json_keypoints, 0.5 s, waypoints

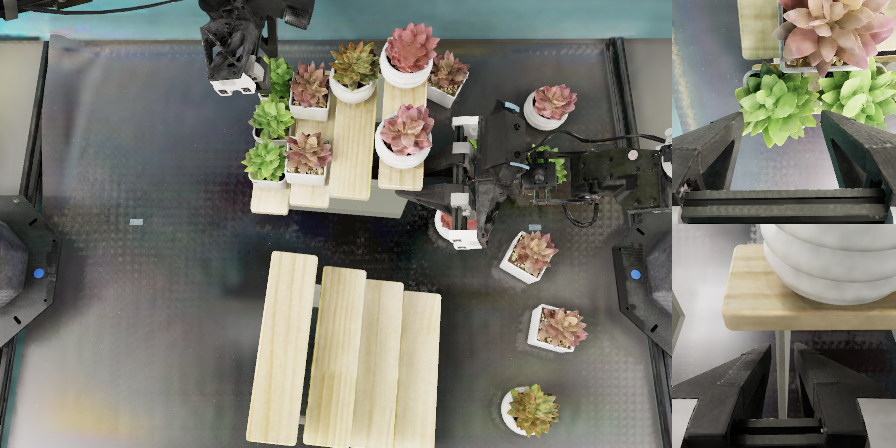R 97 -77 125, 7 92 -38, 100 -7 1, 14. L 255 96 126, -5 -35 -94, -99 10 1, 51. Camera -166 21 811, 29 -2 -96, 1 -100 2
{"right": {"points": [89.0, -187.7, 171.0, 80.2, -76.0, 124.8, 113.8, -78.4, 125.0]}, "left": {"points": [260.6, 138.5, 238.3, 219.4, 100.0, 126.5, 290.2, 92.8, 125.6]}}

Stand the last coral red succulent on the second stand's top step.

{"right": {"points": [83.1, -212.6, 180.9, 54.7, -100.1, 130.1, 135.2, -108.9, 130.3]}, "left": {"points": [201.9, 155.8, 250.4, 187.6, 95.0, 144.1, 242.5, 107.4, 144.6]}}
